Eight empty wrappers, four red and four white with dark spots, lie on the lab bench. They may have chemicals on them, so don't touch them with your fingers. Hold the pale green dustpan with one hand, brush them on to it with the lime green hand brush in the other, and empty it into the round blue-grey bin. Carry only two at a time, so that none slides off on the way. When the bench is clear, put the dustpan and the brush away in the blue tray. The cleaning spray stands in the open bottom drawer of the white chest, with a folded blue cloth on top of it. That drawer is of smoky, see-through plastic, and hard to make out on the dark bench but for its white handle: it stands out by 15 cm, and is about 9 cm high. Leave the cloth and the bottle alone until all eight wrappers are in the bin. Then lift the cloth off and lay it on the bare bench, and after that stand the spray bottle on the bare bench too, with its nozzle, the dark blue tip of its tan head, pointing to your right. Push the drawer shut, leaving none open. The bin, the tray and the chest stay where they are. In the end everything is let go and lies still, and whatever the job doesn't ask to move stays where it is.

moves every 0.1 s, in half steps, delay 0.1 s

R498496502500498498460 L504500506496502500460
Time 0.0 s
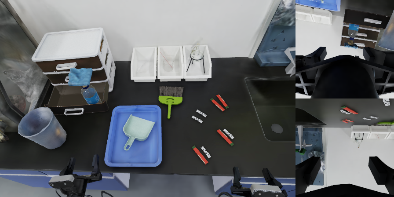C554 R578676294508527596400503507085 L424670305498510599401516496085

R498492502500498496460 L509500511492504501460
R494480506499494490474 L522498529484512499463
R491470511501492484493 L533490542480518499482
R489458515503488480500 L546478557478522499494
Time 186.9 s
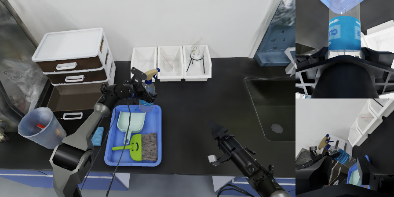C554 R545657331456506589541590514044 L488665379550568554426501567069

L588440504520526473490
L594444500520530471490
L580440505518522471490
L586444498516526469490
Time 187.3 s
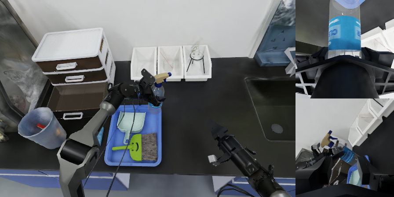C554 R545657331456506589541590514044 L500668376563566541444502583069

L592446494516530469490
L578440499516522469490
L578444495514522469490
L574444493512520467490
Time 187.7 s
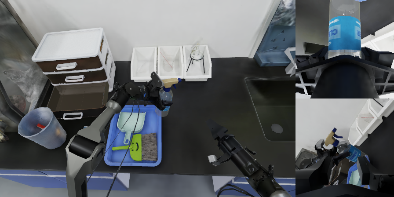C554 R545657331456506589541590514044 L508672374571564530460502591069

L574442493512520467490
L562436498510512467490
L558432498510510467490
L554430498510508467490
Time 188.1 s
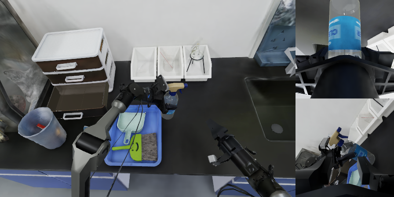C554 R545657331456506589541590514044 L513675371575562522471502596069

L552430501510508467490
L552428499508506467490
L550428499506504468490
L546424501506502468490
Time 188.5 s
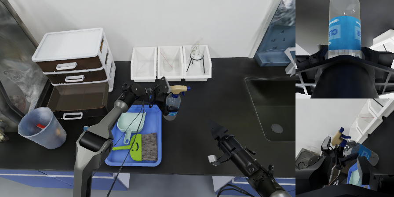C554 R545657331456506589541590514044 L516678370577561516479501598069

L546422501506502468490
L546424499506502468490
L546422499506502468490
L542420501504500468490
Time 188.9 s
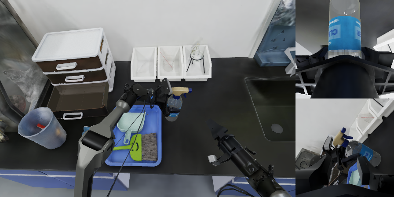C554 R545657331456506589541590514044 L518679369579560513483500599069

L538416503504498468490
L536414504504496468490
L534414504504494468490
L534414506504494468490
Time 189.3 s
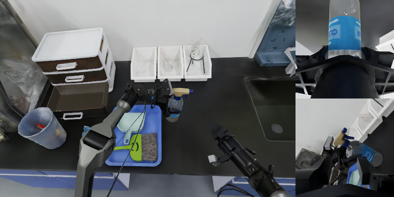C554 R545657331456506589541590514044 L519679369580559511486500599069

L530420506502494472490
L524430504500494476490
L518446501499494480490
L514466499497494484490
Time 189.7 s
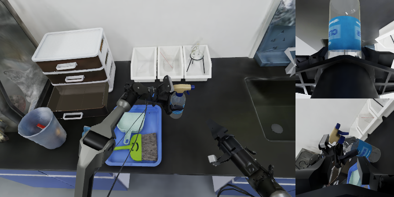C554 R545657331456506589541590514044 L522673370583553514484499599069

L510482499495496488490
L506496498496498494490
L502504498
L500508498
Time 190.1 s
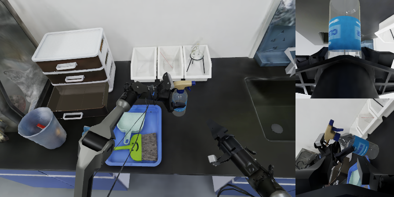C554 R545657331456506589541590514044 L524669370586548516482500598069

L500506498
hold
hold
hold
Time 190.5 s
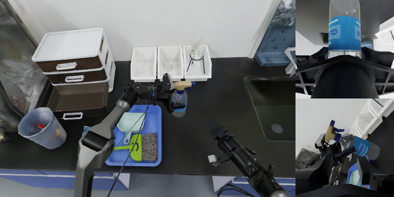C554 R545657331456506589541590514044 L524670370586549515482501598069

hold
L500508500
L500518502
L500540502
L500556502
L500554502
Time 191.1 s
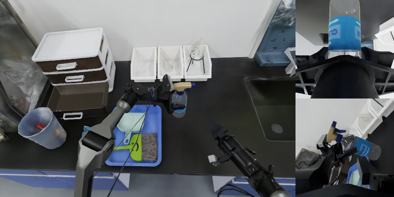C554 R545657331456506589541590514044 L524672370586548516482500598069

L502554500
L502548498
L502544496
L502538496
